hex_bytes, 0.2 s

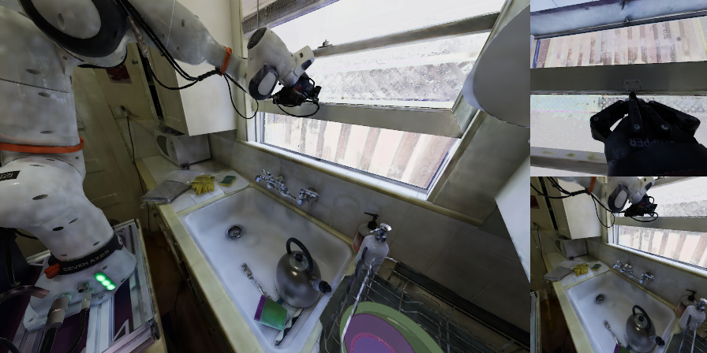R 219 20 747, 72 47 51, -58 -1 82, 0. Camera 556, 0 47 88, 100 -1 0

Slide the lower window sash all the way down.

93E7FD8A9800800800FF8
